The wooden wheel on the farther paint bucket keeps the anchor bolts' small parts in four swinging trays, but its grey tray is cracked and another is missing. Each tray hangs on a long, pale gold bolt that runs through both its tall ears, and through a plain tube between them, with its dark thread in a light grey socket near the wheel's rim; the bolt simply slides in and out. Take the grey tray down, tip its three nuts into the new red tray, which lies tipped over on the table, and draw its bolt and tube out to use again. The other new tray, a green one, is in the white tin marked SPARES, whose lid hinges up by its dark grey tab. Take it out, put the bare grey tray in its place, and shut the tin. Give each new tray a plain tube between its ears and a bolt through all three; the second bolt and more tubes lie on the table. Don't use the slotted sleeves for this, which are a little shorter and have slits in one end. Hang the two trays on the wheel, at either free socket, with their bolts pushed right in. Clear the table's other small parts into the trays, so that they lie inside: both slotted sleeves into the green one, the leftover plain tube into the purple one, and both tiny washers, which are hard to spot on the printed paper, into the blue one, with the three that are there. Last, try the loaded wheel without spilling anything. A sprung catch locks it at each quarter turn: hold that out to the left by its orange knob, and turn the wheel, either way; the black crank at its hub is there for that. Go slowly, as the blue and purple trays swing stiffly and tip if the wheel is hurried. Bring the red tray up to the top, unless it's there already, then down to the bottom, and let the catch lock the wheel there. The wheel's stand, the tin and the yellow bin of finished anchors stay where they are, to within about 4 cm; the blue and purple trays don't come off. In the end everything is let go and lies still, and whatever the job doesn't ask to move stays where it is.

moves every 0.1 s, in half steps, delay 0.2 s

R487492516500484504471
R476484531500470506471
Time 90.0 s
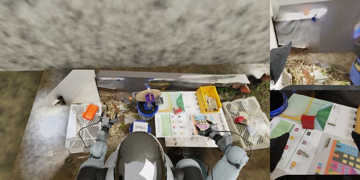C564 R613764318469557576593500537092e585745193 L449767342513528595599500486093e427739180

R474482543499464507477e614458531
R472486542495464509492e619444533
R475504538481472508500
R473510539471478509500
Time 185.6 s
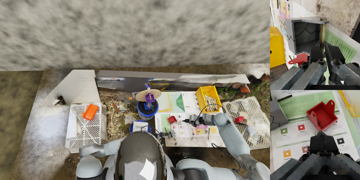C564 R586791328436575517520496598000e639700232 L564810303579558522444582485008e419754260

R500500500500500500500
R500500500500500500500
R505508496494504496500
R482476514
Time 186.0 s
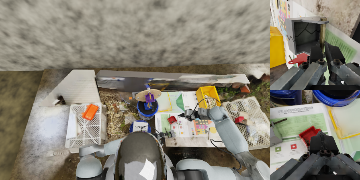C564 R580784332437576517518493598000e639700234 L564810303579558522444582485008e419754260

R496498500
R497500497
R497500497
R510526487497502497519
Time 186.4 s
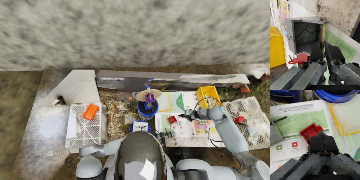C564 R580783333438576518519493598000e639700234 L564810303579558522444582485008e419754260

R524552479494508491519
R527556476493508492517
R526554474492508490506
R528554480492510490500
R525552477493508492500
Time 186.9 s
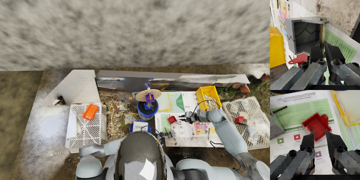C564 R585792330443581518524495597018e639700233 L564810303579558522444582485008e419754260

R514532486496506495500
R513526488497504497500
R511526489497504497500
R513528488496504495500
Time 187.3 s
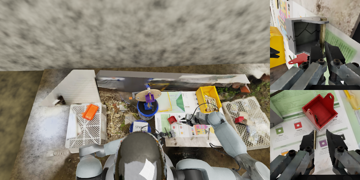C564 R588799327448583517528498596018e639700232 L564810303579558522444582485008e419754260

R511522489496504495500
R508518493e495512493
R506516493e494514491
R504514494497504499500
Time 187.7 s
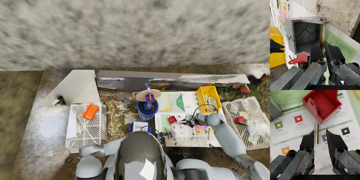C564 R591803326450585517530499595018e638701232 L564810303579558522444582485008e419754260

R507510495
R505510496
R505512496499502498500
R505510496
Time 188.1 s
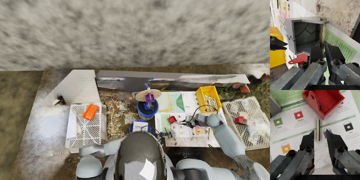C564 R592805325451586517531500595018e638703231 L564810303579558522444582485008e419754260

R500506496
R498504496
R499502498
R498502496
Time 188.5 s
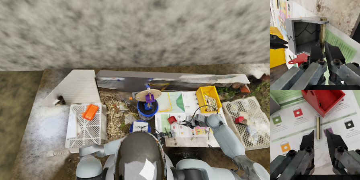C564 R592806324452586517532500595018e638703231 L564810303579558522444582485008e419754260

hold
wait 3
R501514502
R502526506
R502530504500502500500
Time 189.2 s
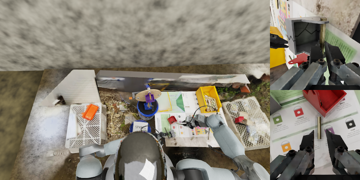C564 R592807324452586517532499595018e637704231 L564810303579558522444582485008e419754260

R502522504
R502518504
R501516502
R502514499
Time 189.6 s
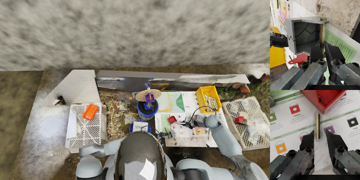C564 R592812325452586517533499594018e636707231 L564810303579558522444582485008e419754260

R502514499
R502512499
R500512500
R500512500
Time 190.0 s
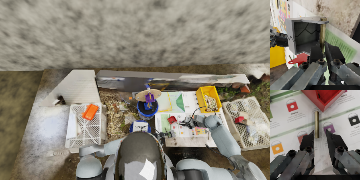C564 R593814325452586517533499594018e636709231 L564810303579558522444582485008e419754260

R500508500
R500504500
hold
hold
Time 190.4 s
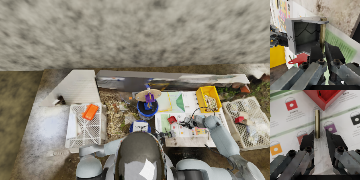C564 R593815325452586517533499594018e635711231 L564810303579558522444582485008e419754260

hold
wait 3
R499500498498502501482
R499500498498502501482
R500500500500500500488
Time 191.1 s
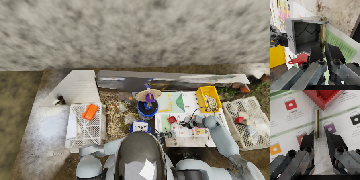C564 R593816325452586517533500594012e635711232 L564810303579558522444582485008e419754260

R500500500500500500494
R500500500500500500494
R500500500500500500494
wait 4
R501472502
R499444503
R486420512512498497494
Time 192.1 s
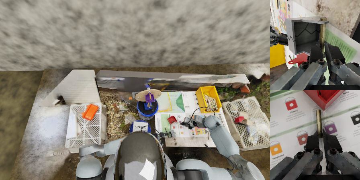C564 R592815325452586517534500594007e636708231 L564810303579558522444582485008e419754260

R471416518519496494494
R454408519524492495494
R448396526528492495494e509446470
R440396529526490494494e501478470
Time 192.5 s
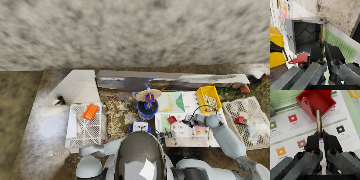C564 R590801328454585525533491594007e639699229 L564810303579558522444582485008e419754260

R436400533523490493494
R426404541517490493494
R420412543510490492494
R429426542504488490494
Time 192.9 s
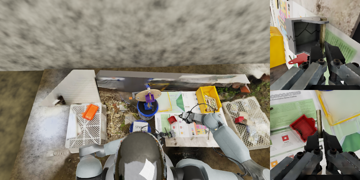C564 R578779336457583536527473593007e640686230 L564810303579558522444582485008e419754260

R450456527499490492494
R452466526492490486494
R428454536490490487494
R415434556494486485494
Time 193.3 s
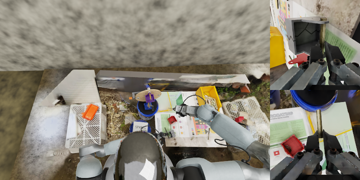C564 R566768343460585533521473594007e639660252 L564810303579558522444582485008e419754260

R414438554493486488494
R417438556492488486494
R418438557492488486494
R416436558493488488494e414446585
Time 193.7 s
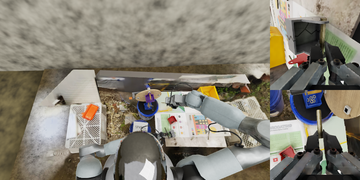C564 R549755353465590525510477597007e626642274 L564810303579558522444582485008e419754260

R449462540497494493494
R482486518
R501504497
R498502496
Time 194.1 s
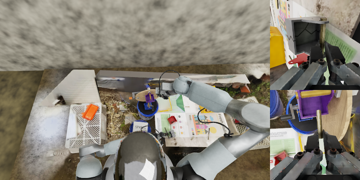C564 R538746361469593521504479598007e615634286 L564810303579558522444582485008e419754260

R498502496
R498502496
R498502496
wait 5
R484508502
R467518503
R474512504
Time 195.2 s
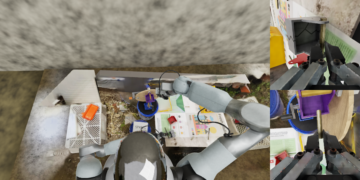C564 R537747361469593520505480598007e614634287 L564810303579558522444582485008e419754260

R478508505
R477508507
R476510505e474488517
R481506508e474484515
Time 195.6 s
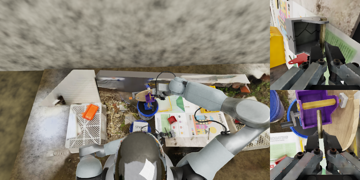C564 R532750360469593520504480598007e611634290 L564810303579558522444582485008e419754260

R488504507
R489504509
R490504506
R491502506
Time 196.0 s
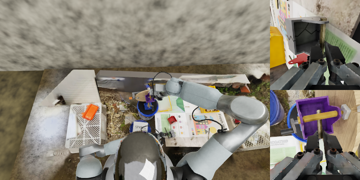C564 R529751361469593520504480598007e608633293 L564810303579558522444582485008e419754260

R494504507e483488507
R496508506e481488508
R500508506
R500504506
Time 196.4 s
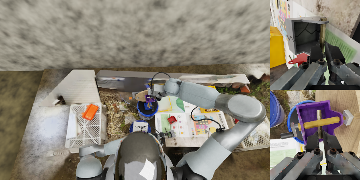C564 R527753361469593520504481598007e606633294 L564810303579558522444582485008e419754260

R500500506
R500500506
R500498504
hold
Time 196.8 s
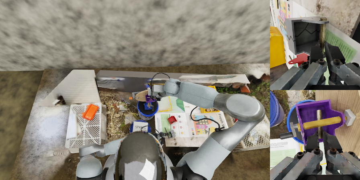C564 R527754361469593520504480598007e605632295 L564810303579558522444582485008e419754260

R500498504
R500498504
R500498504
R502498504
R502498504
hold
R500498504
R500498504
hold
hold
R501500502500500500514
R501500502500500500509
R501500502500500500507
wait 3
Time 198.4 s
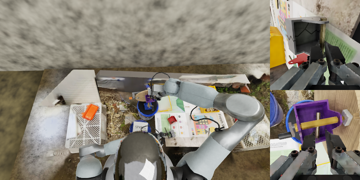C564 R527753362469593520504480598015e605632295 L564810303579558522444582485008e419754260

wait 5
R510490498500500500505
R521480498500500500505
R543470500
R559468495
R544478497
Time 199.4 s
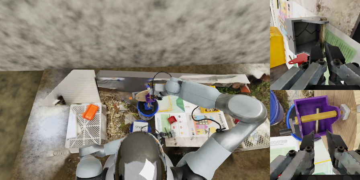C564 R531751361469593520504480598019e607631292 L564810303579558522444582485008e419754260

R524492490500504504500
R518500482499506507500
R523512460500516515500
R518522443500524522500
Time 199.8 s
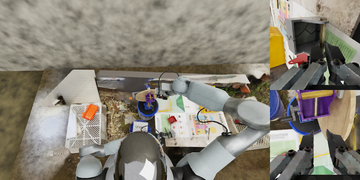C564 R539748360468592520507481598019e614632285 L564810303579558522444582485008e419754260

R509522449496516517500
R506520450496514517500
R511520448500522522500
R511524448497518519500
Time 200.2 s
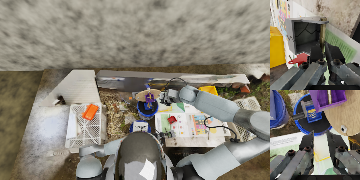C564 R542752352461589524520483596019e624638276 L564810303579558522444582485008e419754260

R506522446497516519500
R513520447500522522500
R507522449497518519500
R505520448497518519500
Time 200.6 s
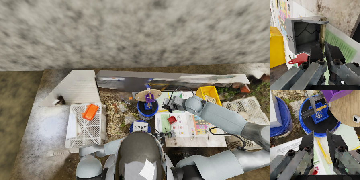C564 R545756343453583530536487592019e634649262 L564810303579558522444582485008e419754260

R513520447500524522500
R504520453498518520500
R489510457500520526500e475696348
R507516449500526526500
